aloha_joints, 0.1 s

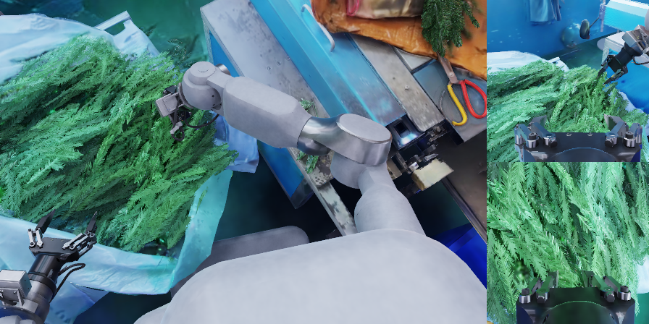R joints -10 81 -43 57 -18 -16 -47, 581 121 -60, 25 40 -88, 88 29 38, 36. L joints 120 -70 -69 -136 -27 30 29, 299 324 142, 78 -22 -58, -27 -96 0, 88. Camera 113 -4 1009, 25 -5 -97, -20 -98 0
[2.093, -1.219, -1.207, -2.378, -0.475, 0.519, 0.512, 1.00, -0.168, 1.420, -0.746, 0.996, -0.308, -0.286, -0.828, 0.41]

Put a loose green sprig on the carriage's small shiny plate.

[2.093, -1.219, -1.207, -2.378, -0.475, 0.519, 0.512, 1.00, -0.150, 1.394, -0.745, 1.058, -0.306, -0.305, -0.857, 0.36]
